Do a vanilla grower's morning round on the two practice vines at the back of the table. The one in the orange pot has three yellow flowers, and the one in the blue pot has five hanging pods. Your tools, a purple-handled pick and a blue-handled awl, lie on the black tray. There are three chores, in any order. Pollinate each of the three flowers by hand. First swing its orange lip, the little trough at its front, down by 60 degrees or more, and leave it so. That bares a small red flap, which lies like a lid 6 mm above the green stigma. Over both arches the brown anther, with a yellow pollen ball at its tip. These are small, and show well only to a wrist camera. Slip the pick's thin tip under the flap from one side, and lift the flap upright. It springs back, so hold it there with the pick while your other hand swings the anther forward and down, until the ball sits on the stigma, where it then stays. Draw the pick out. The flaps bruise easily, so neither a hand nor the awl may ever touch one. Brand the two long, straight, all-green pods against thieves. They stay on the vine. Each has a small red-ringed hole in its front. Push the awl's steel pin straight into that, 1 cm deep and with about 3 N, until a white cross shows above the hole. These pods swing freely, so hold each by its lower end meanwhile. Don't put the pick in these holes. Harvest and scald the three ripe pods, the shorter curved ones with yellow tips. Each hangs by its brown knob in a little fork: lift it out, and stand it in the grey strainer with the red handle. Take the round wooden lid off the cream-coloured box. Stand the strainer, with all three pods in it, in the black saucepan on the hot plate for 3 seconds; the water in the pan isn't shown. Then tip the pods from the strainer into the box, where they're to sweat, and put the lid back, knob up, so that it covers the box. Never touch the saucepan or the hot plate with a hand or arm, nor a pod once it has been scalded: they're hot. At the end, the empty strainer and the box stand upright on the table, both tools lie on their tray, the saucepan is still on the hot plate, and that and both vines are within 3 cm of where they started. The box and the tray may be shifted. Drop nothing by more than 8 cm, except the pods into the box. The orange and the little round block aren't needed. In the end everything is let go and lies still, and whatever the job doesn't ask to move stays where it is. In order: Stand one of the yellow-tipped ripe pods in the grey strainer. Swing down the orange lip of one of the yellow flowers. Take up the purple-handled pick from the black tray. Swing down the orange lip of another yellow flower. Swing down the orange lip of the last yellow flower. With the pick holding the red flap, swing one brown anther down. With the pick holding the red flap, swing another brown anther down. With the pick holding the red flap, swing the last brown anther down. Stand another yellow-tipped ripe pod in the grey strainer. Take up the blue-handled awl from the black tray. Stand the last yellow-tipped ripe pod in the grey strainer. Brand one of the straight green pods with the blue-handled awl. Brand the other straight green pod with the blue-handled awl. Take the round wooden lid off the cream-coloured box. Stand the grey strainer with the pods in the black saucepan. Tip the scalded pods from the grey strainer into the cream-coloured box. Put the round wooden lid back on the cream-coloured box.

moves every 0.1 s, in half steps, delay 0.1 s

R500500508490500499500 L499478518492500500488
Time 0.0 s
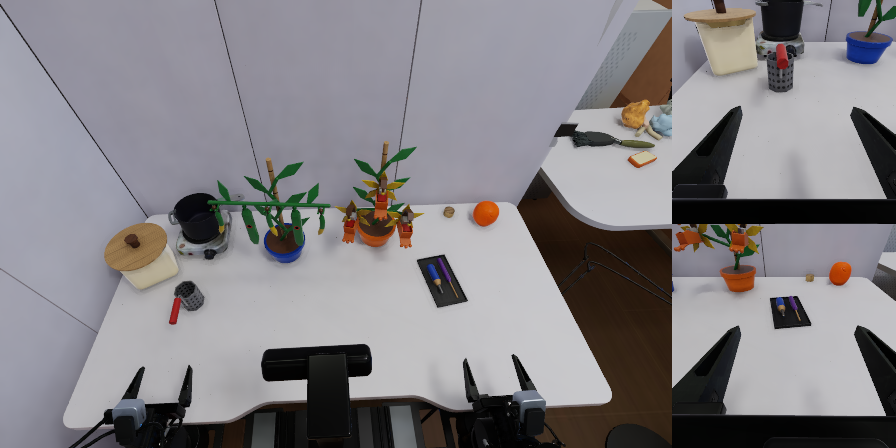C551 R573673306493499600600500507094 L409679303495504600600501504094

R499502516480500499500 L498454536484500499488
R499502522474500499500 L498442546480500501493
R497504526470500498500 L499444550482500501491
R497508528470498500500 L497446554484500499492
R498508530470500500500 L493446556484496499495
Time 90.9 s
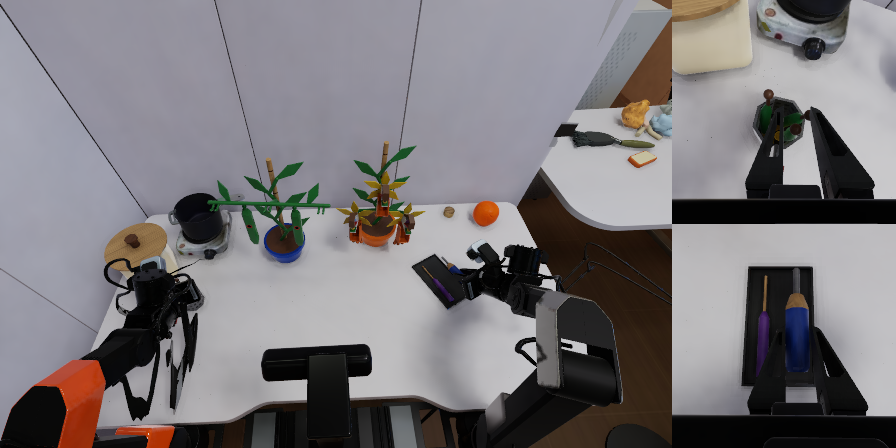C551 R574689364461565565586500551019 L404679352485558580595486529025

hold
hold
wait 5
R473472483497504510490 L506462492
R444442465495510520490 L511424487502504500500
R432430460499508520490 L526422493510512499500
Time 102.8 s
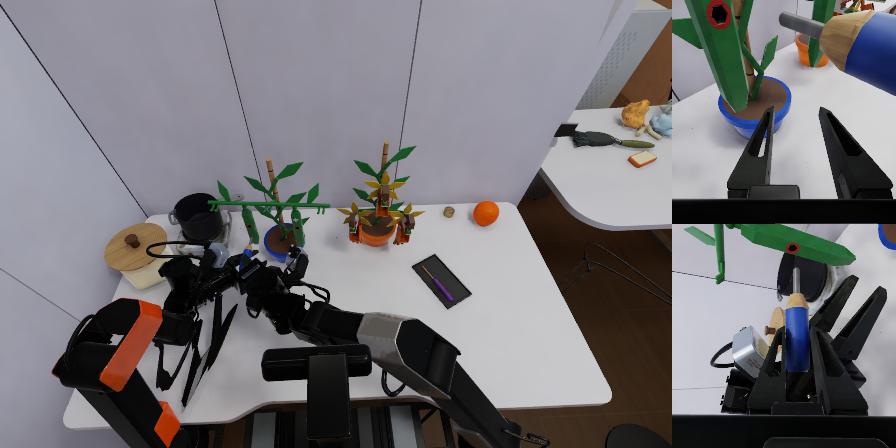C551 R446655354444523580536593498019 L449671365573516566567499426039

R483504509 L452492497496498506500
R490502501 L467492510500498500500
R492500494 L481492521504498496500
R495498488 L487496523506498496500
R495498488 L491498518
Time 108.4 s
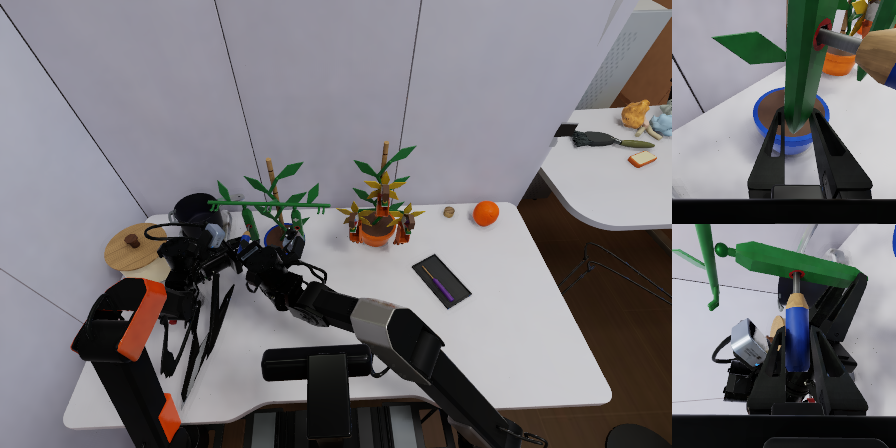C551 R444655363442523578535594498019 L447670379573512567568500427022

R503500510
R504500508
R504500508
R504500508
R504500506
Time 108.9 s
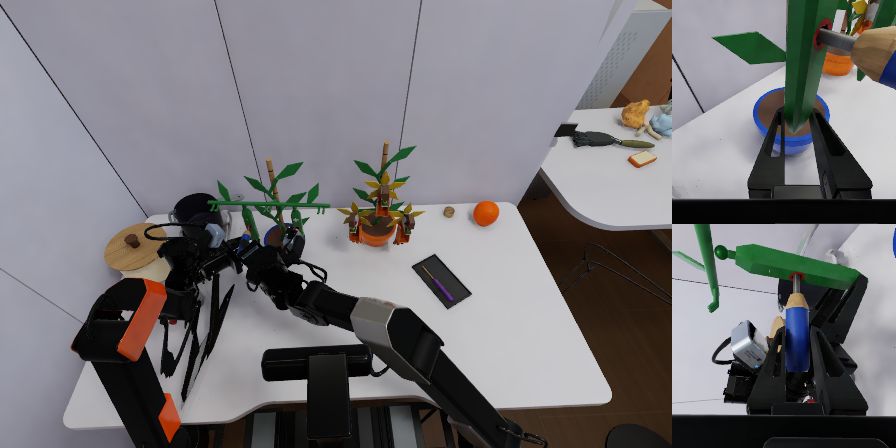C551 R444655364442523578535594498019 L447670379573512567568500427022

R504500504
R502500504
R504500504
R502500492
R501500480
R498498462
R495498446
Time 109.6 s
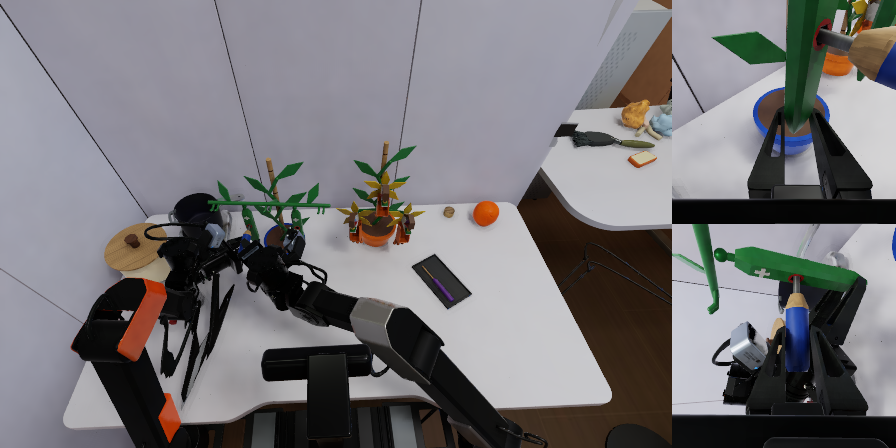C551 R444655364443522579534594498019 L447670379573512567568500426022

R494498424500498496490 L500500500500500500519
R491496409500494494490 L498500500500500500519
R487490413500492494490 L498500500500500500513
R506488418503488488490
R528492421505486480490
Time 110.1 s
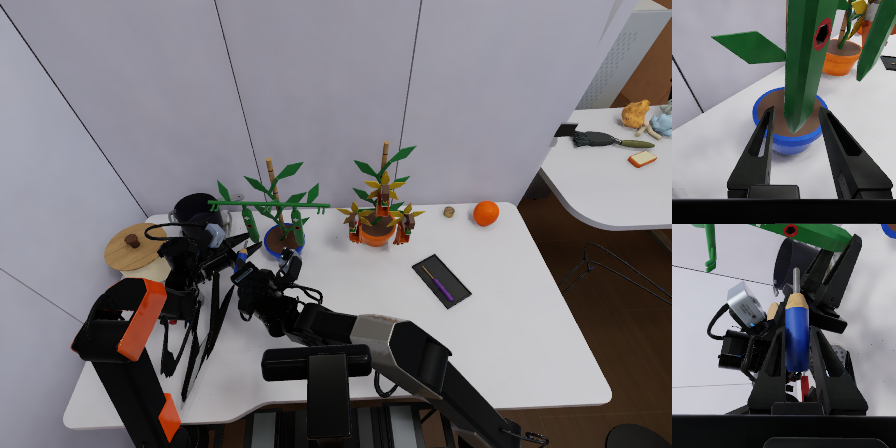C551 R444657349444525579541591500019 L447670379573512567568500426039

R525490439505490486490
R538482462504492492490 L481496481
R559488481505490488490 L464494464
R577496490503490484490 L450492455
R582488498503492486490 L450490459498494500500
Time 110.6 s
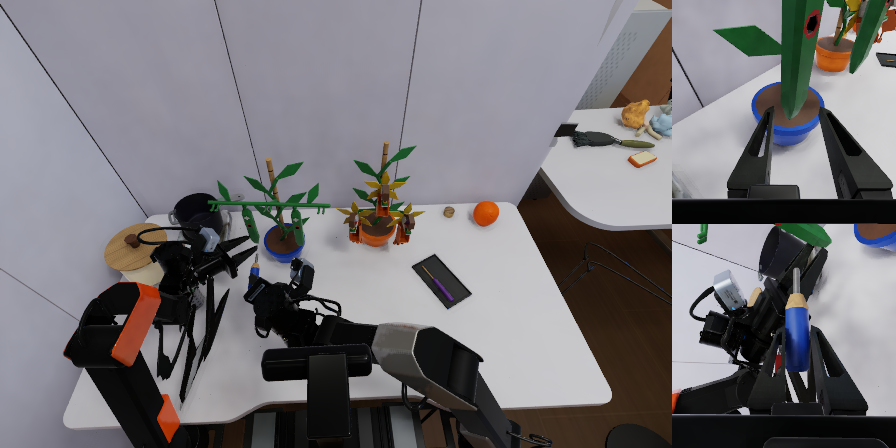C551 R456659344443531576554584506019 L442669374574512567567500426039

R580484496503492488490 L450488463496490502500
R580486496505492488490 L452486463494488502500
R554486493502494492490 L467488476496492500500
R554488495502494492490 L467488480494488502500
R562494495503490488490 L459486480492482502500
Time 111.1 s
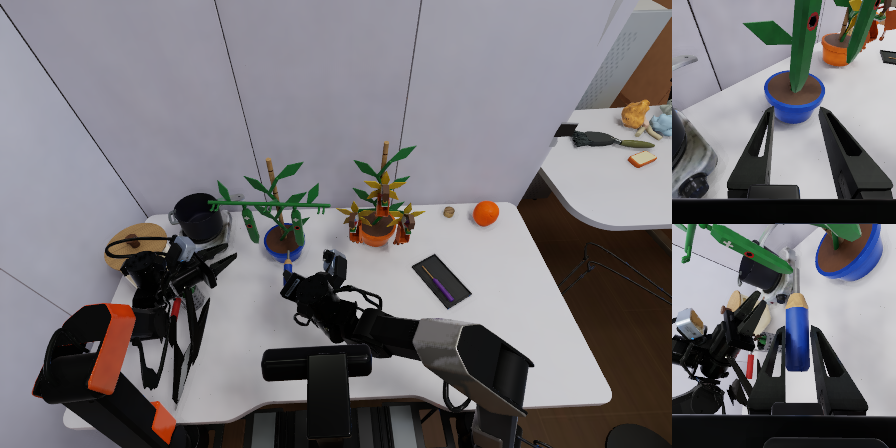C551 R471658345443536574563577511019 L433667367568517571573497431039

R578498500503492486490 L449476475492476504500
R556492497502494492490 L465480482496484502500
R556492495502494492490 L465482484494484502500
R564498493503492488490 L455482484492480504500
R578498498505494486490 L447474479492476504500
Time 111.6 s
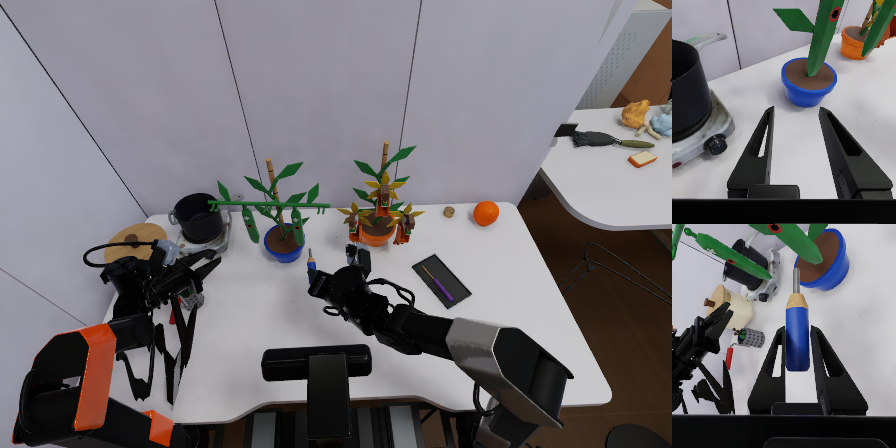C551 R487660348444541572571569516019 L423664362555524580583494444039

R556494495502494492490 L465474486496484502500
R554494495502494492490 L464480490496484502500
R562500495503492488490 L454482490494480504500
R578504498503494486490 L447480487492476504500
R554500497502496492490 L464480492496484504500
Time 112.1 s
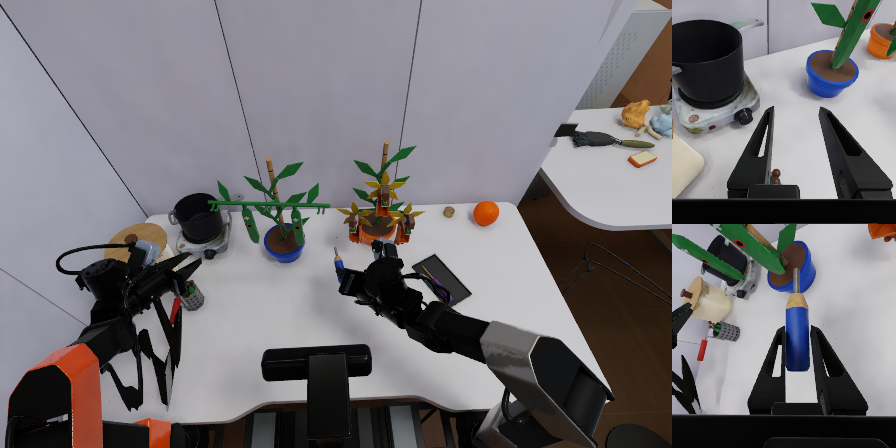C551 R502661349445545570577560522019 L412661359541531586591492459039

R554500495502496492490 L464484496496484504500
R562506493503492486490 L454486498492480504500
R578508496503494484490 L446484497492476504500
R554502495502496492490 L462484500496484502500
R552504495502496492490 L464488504496484502500
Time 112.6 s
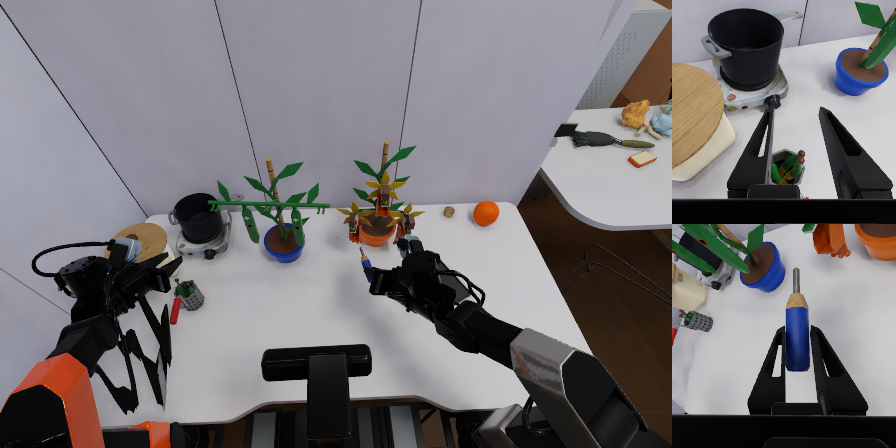C551 R517662351447548570582551526019 L403658358528537589596492473039

R560510493503492488490 L454492508492480504500
R576514496503494484490 L445490509490478503500
R552508495501496490490 L462492508494484502500
R550508493500496492490 L461494512494484502505
R559514491503492488490 L455498516492480504505
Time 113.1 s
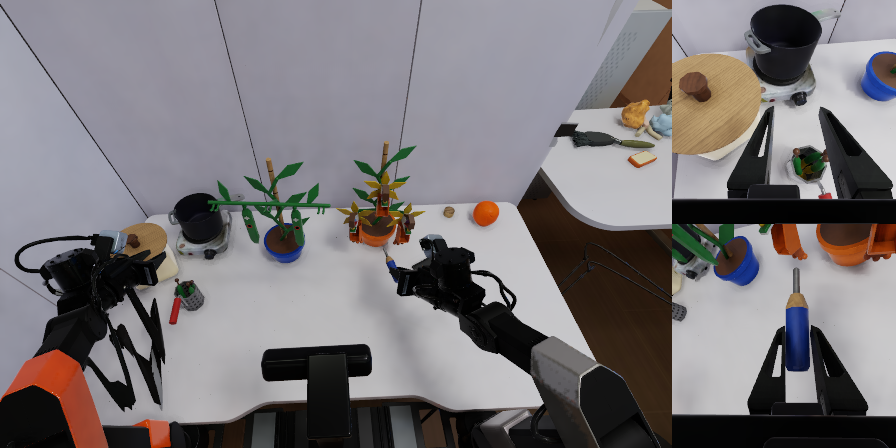C551 R530665352448552568585541533019 L394657359513544589599494488041

R574518494503496486490 L445498521490476503500
R552512495500498492490 L463498514494484502500
R550512497500498492490 L461498518494486502500
R558516495503492486490 L451500521492480502500
R572522496501494484490 L442500527490476501500
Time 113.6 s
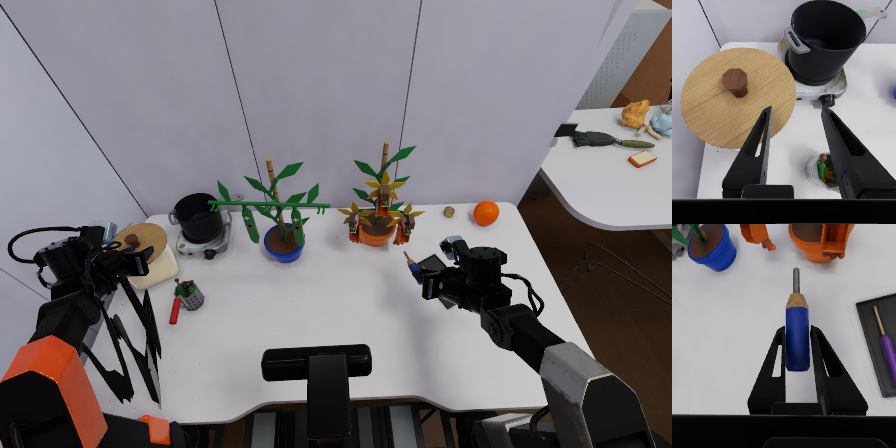C551 R544668352451555567587531538019 L384657363500550587600496503043

R548516497500498492490 L463500518494484502500
R546520502500498492490 L461498518494484502500
R552528505501492486490 L451502521492480504500
R564536507499496486490 L442498527492476504500
R557546515499496486490 L465502516494486502500
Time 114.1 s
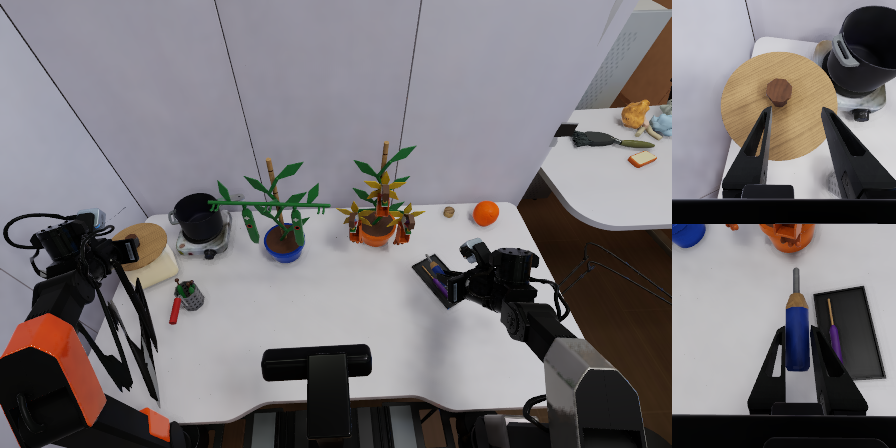C551 R560673354456559567589517543019 L371658369482557580598500522043

R551550523499494486490 L486498507
R543554524499494488490 L496498502
R523538513496496494490 L496496500
R513536513496496496490 L496496500
R507532514498494494490 L496498500
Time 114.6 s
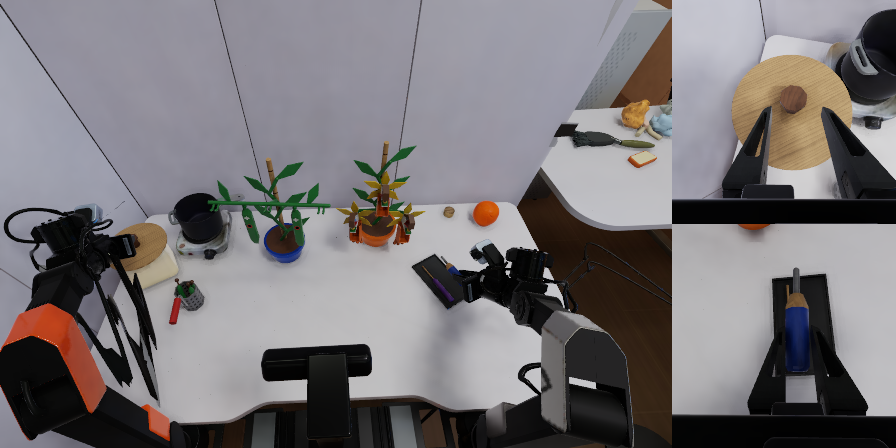C551 R570681359460562567589507546019 L370658370481558580597500523043

R507534514498494494490 L496498500
R503532510498496496490
R504526508498496498490
R500522504498496498490
R500518504498496498490
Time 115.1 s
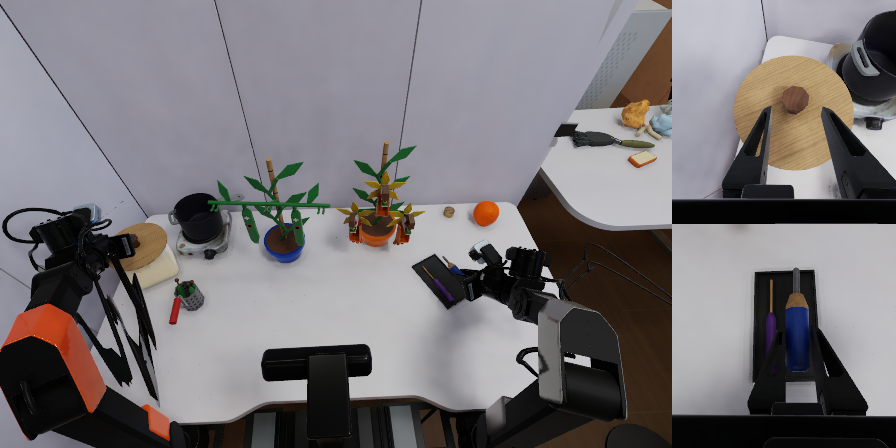C551 R574687363462563567588502548019 L370658370481557580597500524043

R496516504
R498516504498496498490
R498516504
R496510502
R492506500
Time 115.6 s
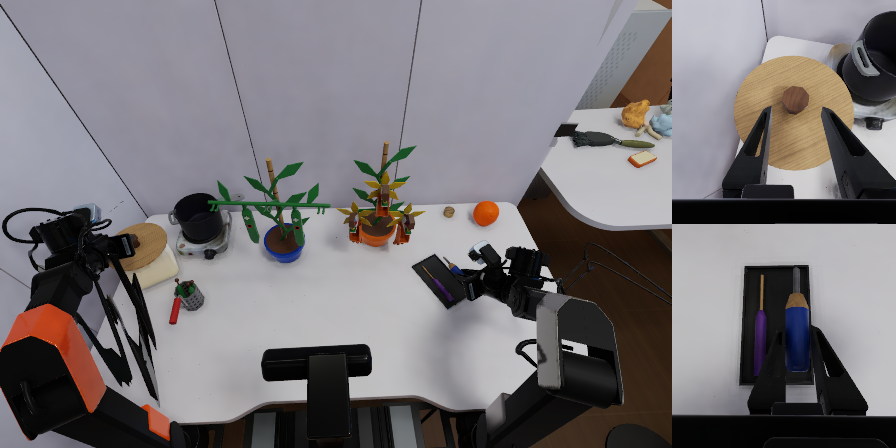C551 R576690364462564567587500549019 L370657370481557580597500524043

R490502497
R490502495
R490502495
R490500497
R490500497
R492500498
R496500498
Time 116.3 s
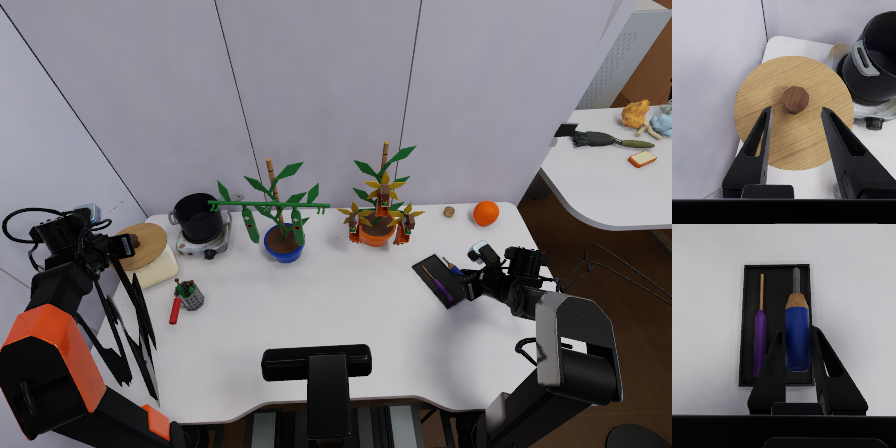C551 R575690364462564566587500550019 L370657370481557580597500524043

hold
hold
R494522506 L497516516
R489542513 L494532532
R489552511 L494542534
R494552506 L499550526
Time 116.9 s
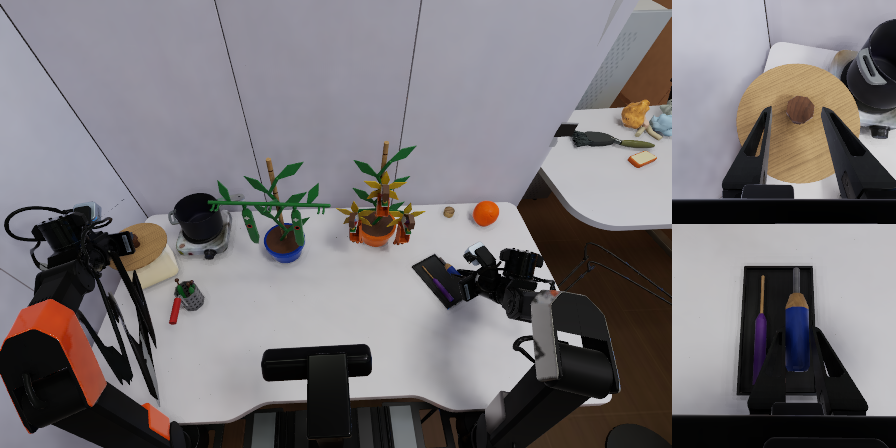C551 R573695366461564567587500550019 L367661374479556580597501525043

R498542502 L503540518
R500534502 L503534514
R502522500 L504524508
R502510500 L504514502
R502504500500500498514 L506506500498500498472
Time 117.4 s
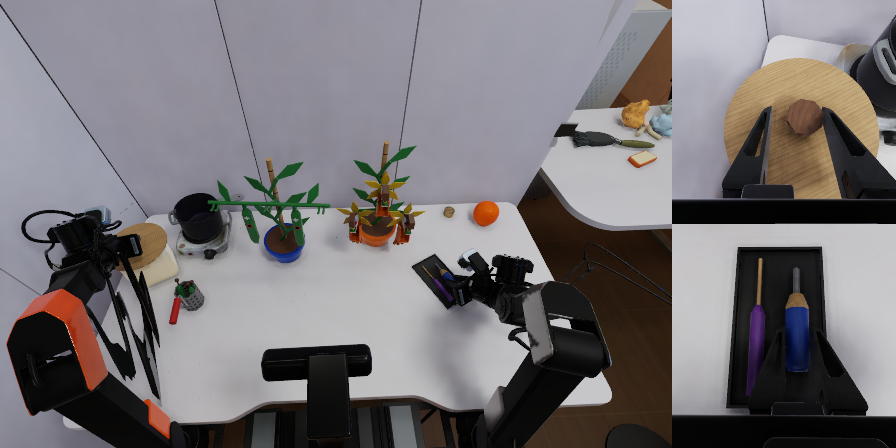C551 R573701366461564566586501550019 L367666376480557580597501525043

R502500502500500498513 L506504500500500498472
R502500502500500498510 L504502500500502500483
L504504500500502500487
L504504500498500498487
L504504500498500500487
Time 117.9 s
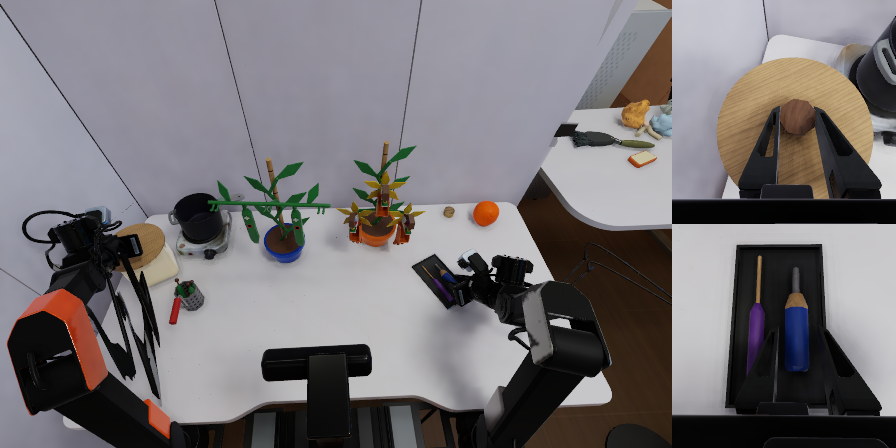C551 R573701366462565566586500550030 L367667376479557580597500525029

L504502500
hold
R502470496 L502472500
R504440492 L504444500
R515420481 L526440491502504500490
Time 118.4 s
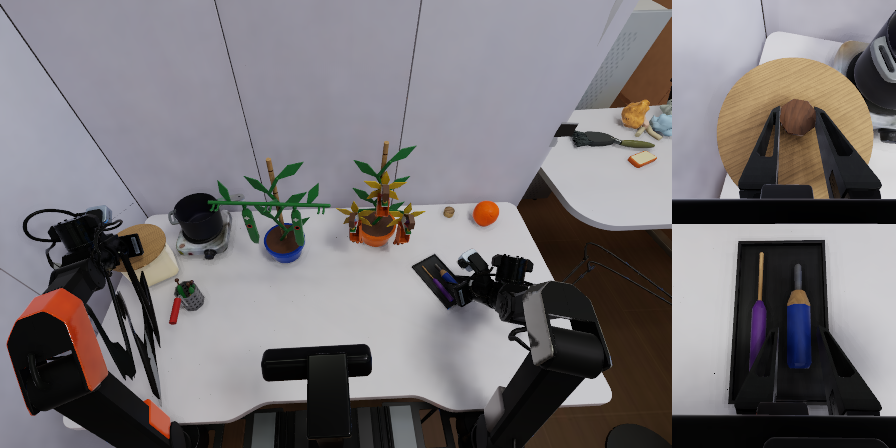C551 R573698365461567563586502551030 L368665376481560577597499524029

R526418469508502500500 L547444482506508502490
R521446473506502500500 L541466482504506502490
R521456477 L545480480504506502490
R520460471 L555492475502508500490
R524456467 L570498470502512500490
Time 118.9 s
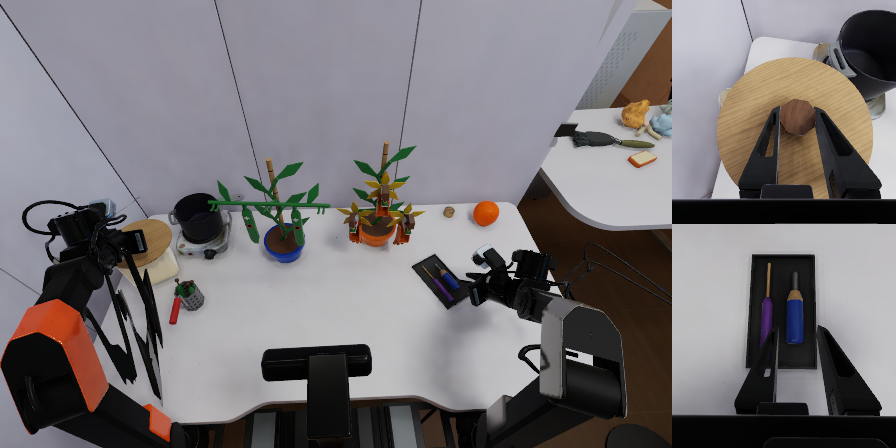C551 R577687358461566564586501551030 L380659372486559579598499518029

R517464479 L545490480504508502490
R511478491 L547490480504506502490
R502490498 L557492477504508500490
R502496498 L572492470504512500490
R502496500 L545490478504506502490
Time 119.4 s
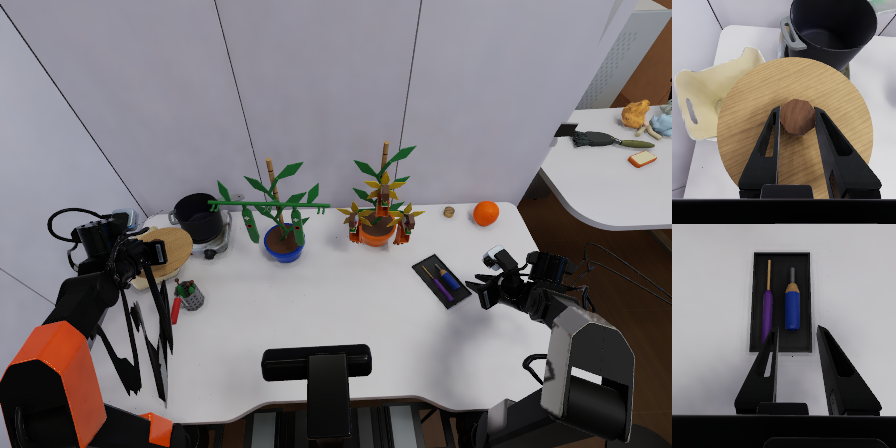C551 R579683356462565565586500551030 L394659365492559580599499510029

R502496500 L547490480504506502490
L557492477502508500490
L572492472504512500490
L547492480504508500490
L549498481502508500490
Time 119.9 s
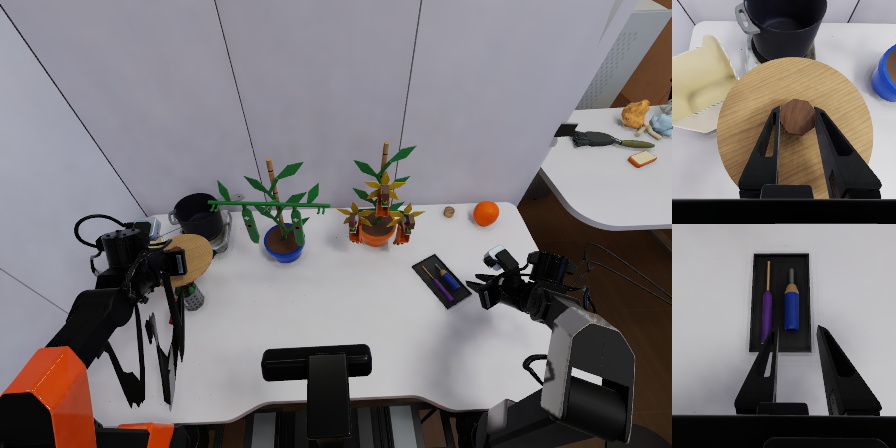C551 R579682356462565566586500550030 L406658360497558581600500504029

L557502477502508500490
L572504472502514500490
L567516476504514500490
L565528481504512500490
L559534483502512500490
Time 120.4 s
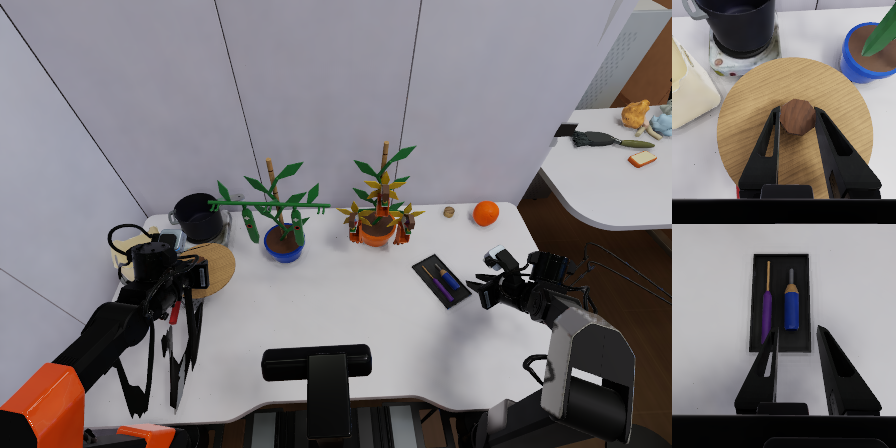C551 R579682356462565566586500550030 L421661355504558581600500495029

L555542489502512500490
L550548493504510500490
L548556493502510500490
L532540496500508500490
L524544497500506500490
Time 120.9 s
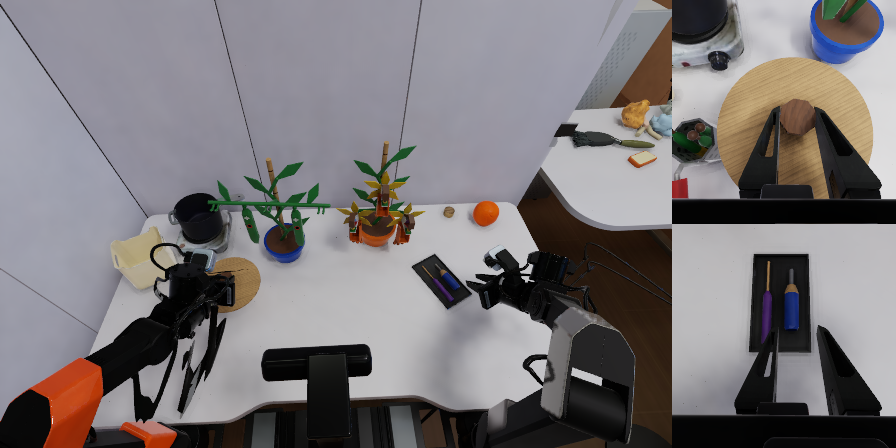C551 R579682356462565566586500550030 L434675351512559580599500485029

L524552499502504498490
L524564497502504500490
L514546497
L506536500
L502530504
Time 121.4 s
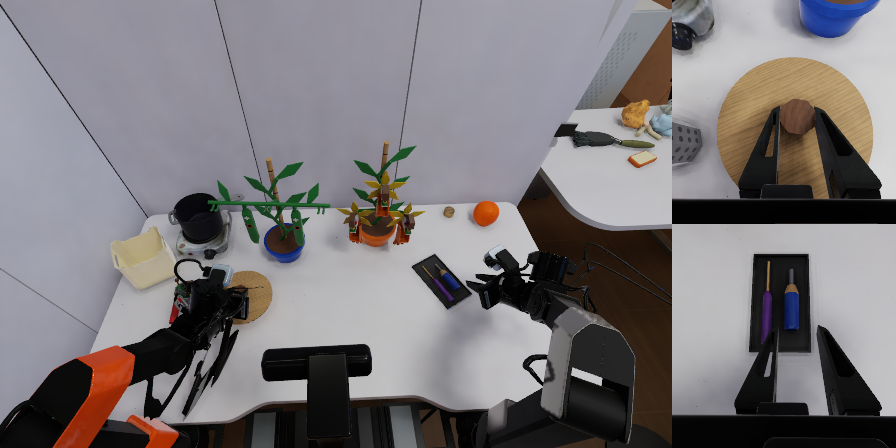C551 R579682356462565566586500550030 L438685351514559580598500482029

L500534502
L498534500
L500522502
L500516502
L500508502
